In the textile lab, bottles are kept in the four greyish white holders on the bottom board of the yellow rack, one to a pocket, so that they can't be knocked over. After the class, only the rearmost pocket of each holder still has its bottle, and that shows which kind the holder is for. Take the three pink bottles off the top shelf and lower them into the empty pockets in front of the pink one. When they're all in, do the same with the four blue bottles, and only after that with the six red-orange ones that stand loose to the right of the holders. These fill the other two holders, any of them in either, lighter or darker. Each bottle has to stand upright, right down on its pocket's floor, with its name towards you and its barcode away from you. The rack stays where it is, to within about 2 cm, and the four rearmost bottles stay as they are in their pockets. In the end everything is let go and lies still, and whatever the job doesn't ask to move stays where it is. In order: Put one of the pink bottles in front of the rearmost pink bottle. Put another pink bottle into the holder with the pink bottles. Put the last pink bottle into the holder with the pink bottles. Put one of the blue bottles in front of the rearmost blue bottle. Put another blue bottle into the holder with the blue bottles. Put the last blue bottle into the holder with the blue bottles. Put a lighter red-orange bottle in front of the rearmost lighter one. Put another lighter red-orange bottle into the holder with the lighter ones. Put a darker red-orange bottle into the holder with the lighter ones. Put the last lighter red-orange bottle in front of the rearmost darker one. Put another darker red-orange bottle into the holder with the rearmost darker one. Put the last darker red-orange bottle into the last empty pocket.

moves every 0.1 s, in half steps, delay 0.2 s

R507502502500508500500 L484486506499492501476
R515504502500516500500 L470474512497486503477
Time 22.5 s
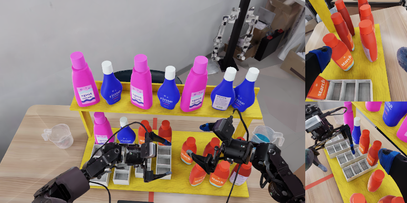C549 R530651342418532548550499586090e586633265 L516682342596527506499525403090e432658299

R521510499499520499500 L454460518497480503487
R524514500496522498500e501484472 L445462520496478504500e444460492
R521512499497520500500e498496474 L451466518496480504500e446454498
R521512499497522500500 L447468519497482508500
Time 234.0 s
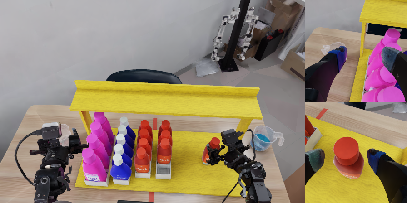C549 R559693364469549582594501535059e570658269 L429656355486531594599501515048e430664259

R498500504
hold
hold
R500500500499500499460
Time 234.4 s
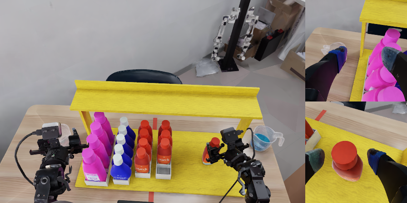C549 R559693365469549582594501535059e570658270 L429656355486531594599501515048e430664259

R500500500499500499460
R500500500500500500460
R500500500500500500467
R500500500500500500468
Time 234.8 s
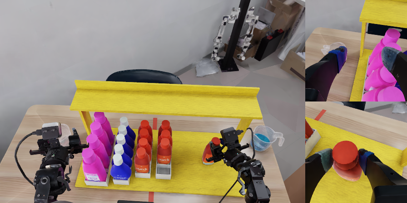C549 R559693365469549582594501535033e570658270 L429656355486531594599501515048e430664259

R500500500500500500468
R500490500
R500480500
R482474492
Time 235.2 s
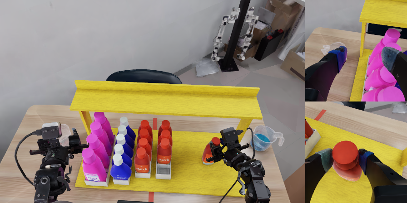C549 R559693365470549582594500535033e570658270 L429656355486531594599501515048e430664259

R465468486504504502490
R447462478506504503490
R439460475504504504490
R435460473504504504490
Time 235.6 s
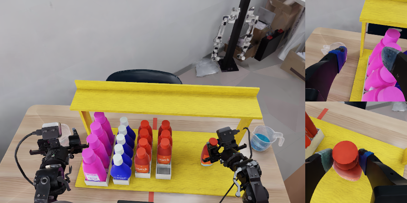C549 R554690363472551581594499533033e570658268 L429656355486531594599501515048e430664259

R436460475504504504490
R436462475504504502490
R435462473
R430464472503502503490
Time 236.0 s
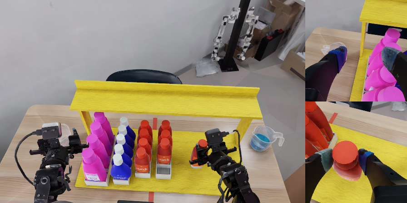C549 R544685358474551582595500530033e568659263 L429656355486531594599501515048e430664259

R430466472503504503490
R427470475506504503490
R424474477506502503490
R451484485
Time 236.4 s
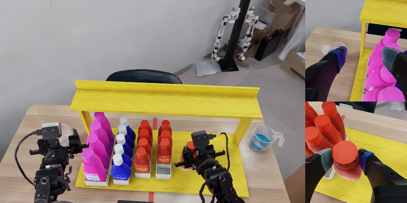C549 R531679352479551583597499525033e564662261 L429656355486531594599501515048e430664259

R455488495
R462488503504504502490
R452490501
R467490500
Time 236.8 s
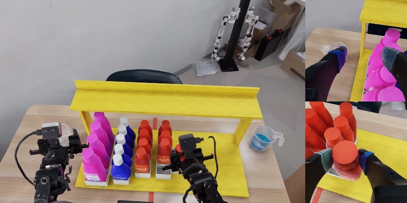C549 R521678349480551584597499524033e559665262 L429656355486531594599501515048e430664259

R478492509507502502490
R483498511506504500490
R481498512
R483498511
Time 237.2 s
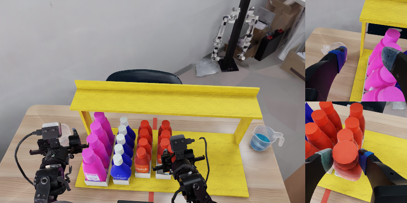C549 R515679349480551584597500523033e555667264 L429656355486531594599501515048e430664259

R488496511
R488496511
R487496509
R487494509504502502490
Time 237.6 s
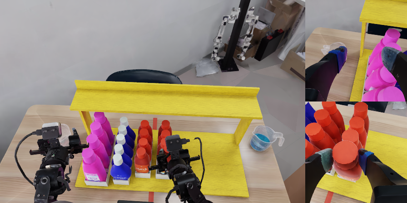C549 R512680350481551584597500522033e553669265 L429656355486531594599501515048e430664259

R493492510
R498490507
R500490506
R500488506
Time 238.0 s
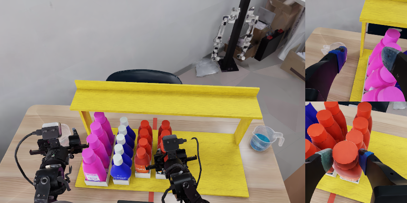C549 R510681351481551584598501522033e551669266 L429656355486531594599501515048e430664259

R500488506
R500490506
R501490504
R500494503
R501496501
hold
